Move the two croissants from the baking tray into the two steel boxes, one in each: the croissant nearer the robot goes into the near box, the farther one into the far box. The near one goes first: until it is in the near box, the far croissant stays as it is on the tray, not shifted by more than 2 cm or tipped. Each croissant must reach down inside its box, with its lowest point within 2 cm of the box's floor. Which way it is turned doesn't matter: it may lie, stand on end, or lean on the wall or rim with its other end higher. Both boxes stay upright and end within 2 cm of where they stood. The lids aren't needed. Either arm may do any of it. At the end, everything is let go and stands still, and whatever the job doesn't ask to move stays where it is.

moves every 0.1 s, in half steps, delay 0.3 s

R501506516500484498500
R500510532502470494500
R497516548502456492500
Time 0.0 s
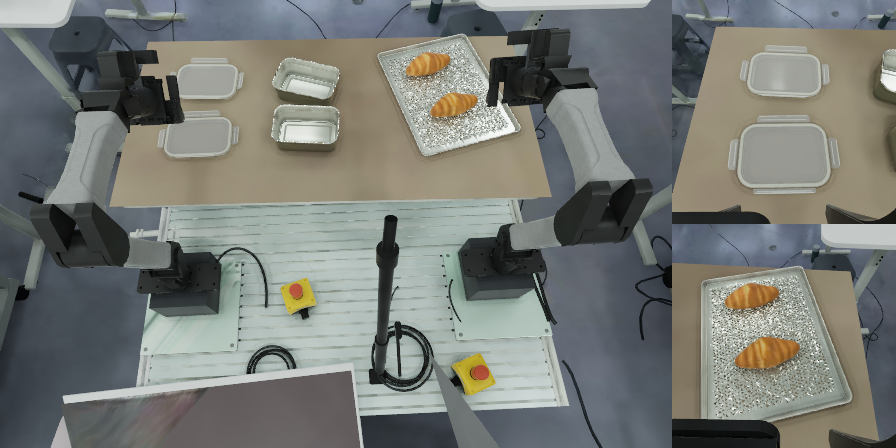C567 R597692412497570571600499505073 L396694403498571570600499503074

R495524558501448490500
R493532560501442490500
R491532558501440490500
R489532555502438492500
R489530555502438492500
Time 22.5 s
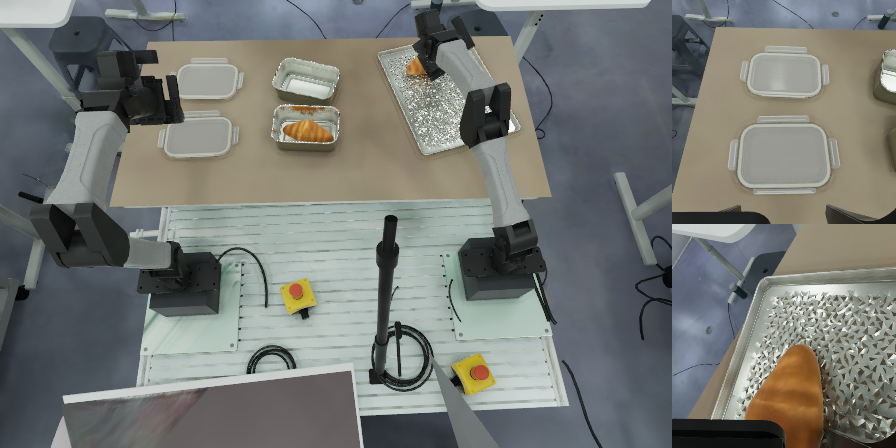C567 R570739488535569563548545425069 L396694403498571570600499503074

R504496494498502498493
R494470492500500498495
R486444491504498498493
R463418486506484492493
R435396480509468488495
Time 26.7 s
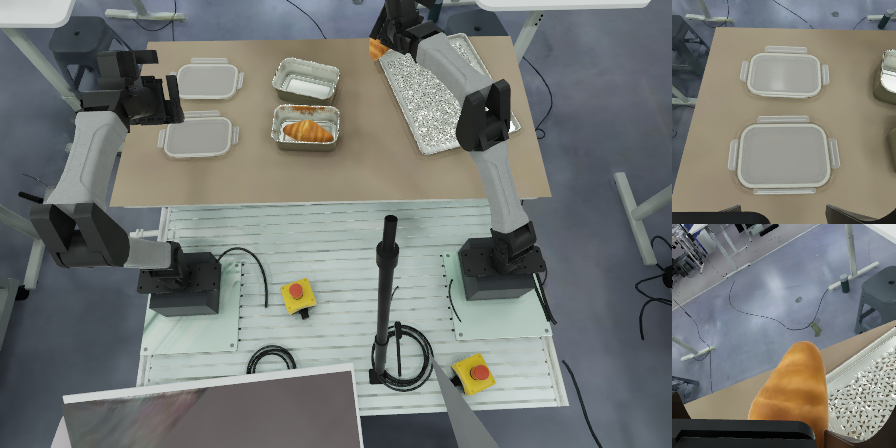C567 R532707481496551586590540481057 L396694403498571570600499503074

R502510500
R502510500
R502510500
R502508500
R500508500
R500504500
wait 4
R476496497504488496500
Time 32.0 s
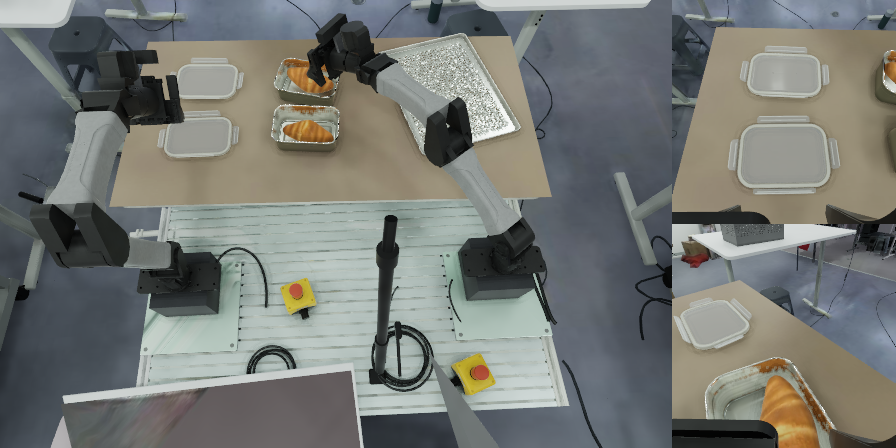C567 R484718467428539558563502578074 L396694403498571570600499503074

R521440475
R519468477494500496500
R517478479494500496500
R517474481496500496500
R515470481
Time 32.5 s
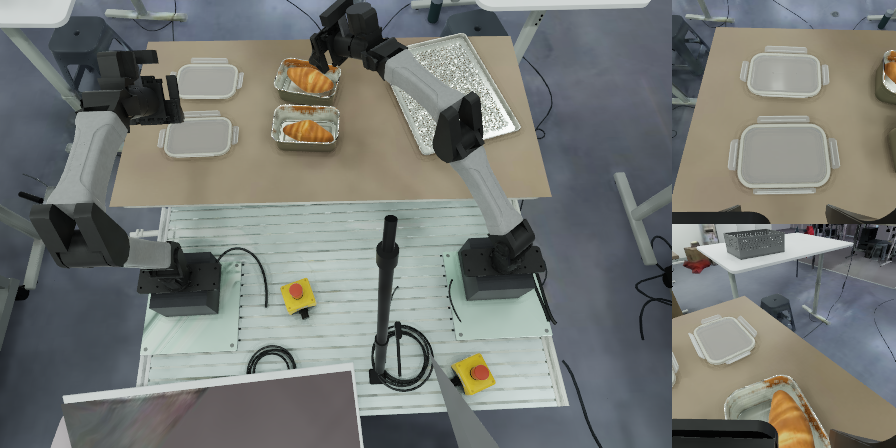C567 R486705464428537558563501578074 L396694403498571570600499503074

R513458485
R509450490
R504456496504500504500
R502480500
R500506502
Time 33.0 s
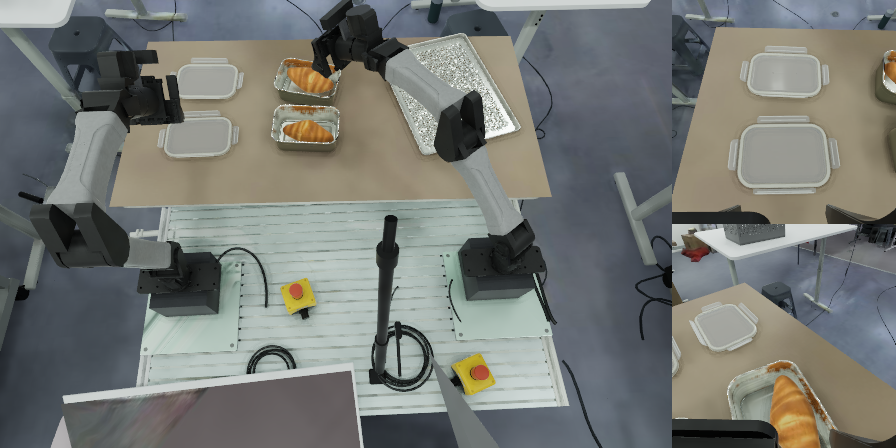C567 R488706462429541557563502578074 L396694403498571570600499503074

R500518504
R498516504
R498512504
R496510506
R496514506
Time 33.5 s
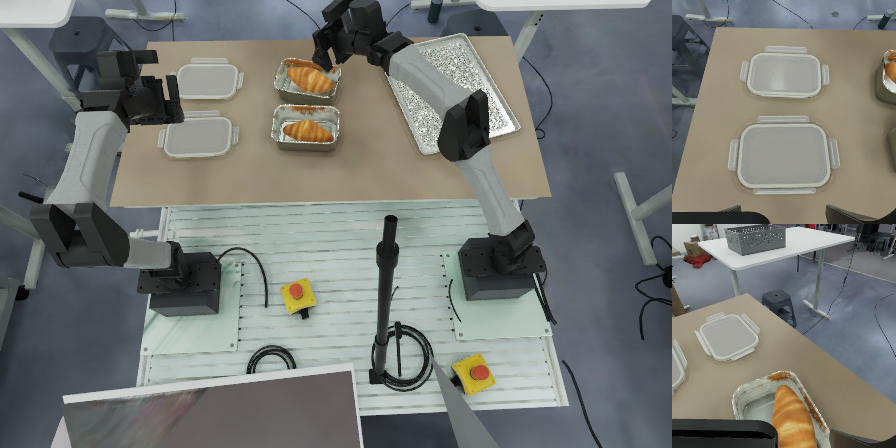C567 R489701461428539557563502578074 L396694403498571570600499503074

R496516504
R498526504
R498530504
R498526502
R498512500
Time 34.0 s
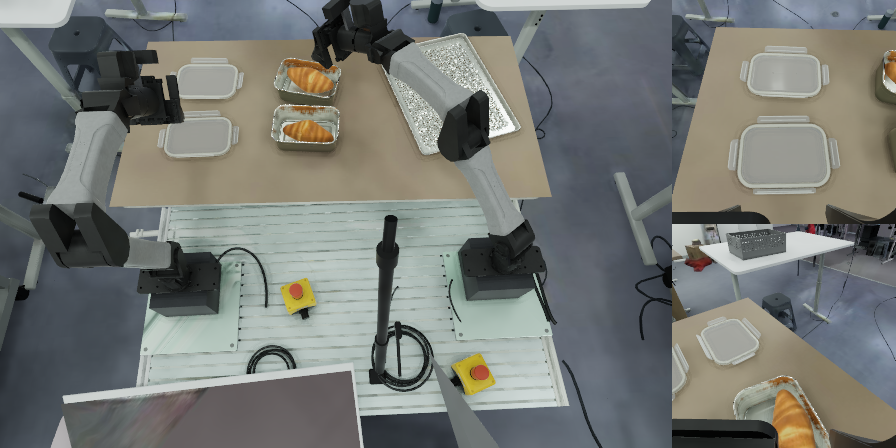C567 R488699461428538558563501578074 L396694403498571570600499503074

hold
R502494500
R502494500
R500494500
R500496500
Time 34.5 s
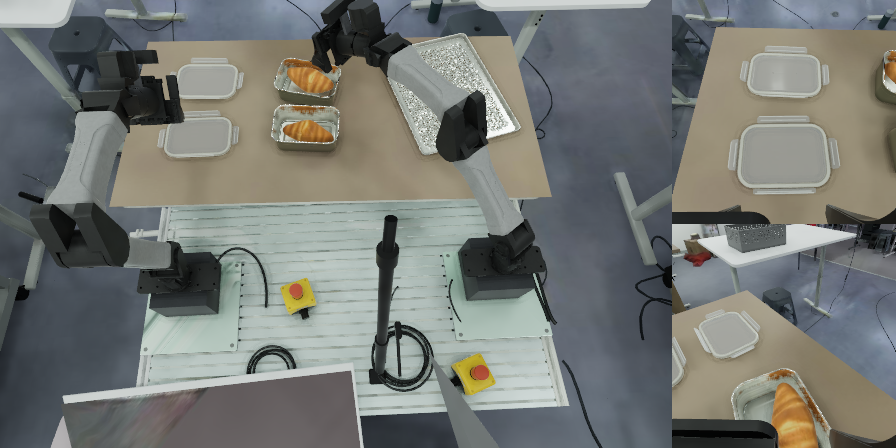C567 R488703462428540557563502578074 L396694403498571570600499503074

R500494500
R500494500
R500494500
R500494500
R500494500
R500494500
R500492500
R500490500
R500490500
R500490500
R500488500
R500486500
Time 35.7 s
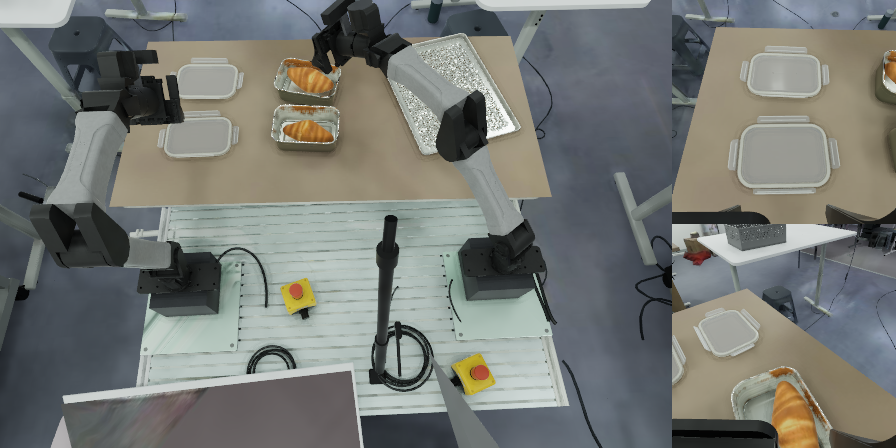C567 R488704462428541557563502578074 L396694403498571570600499503074

R502486500
R500486500
R500486500
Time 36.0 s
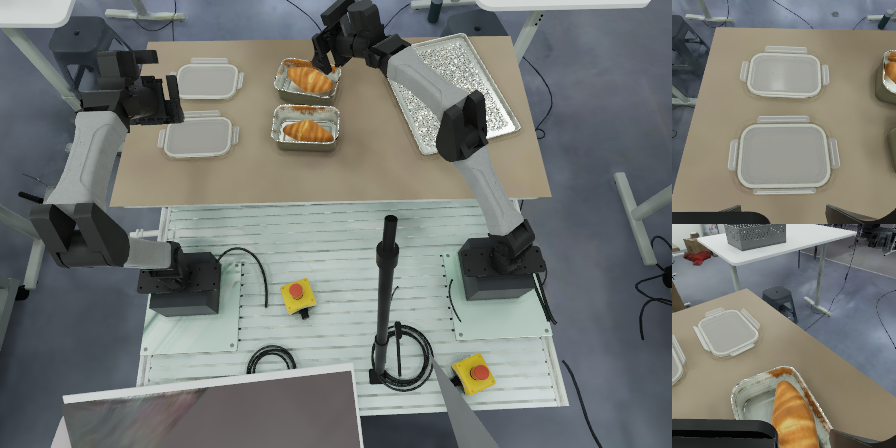C567 R488704462428541557563502578074 L396694403498571570600499503074

done
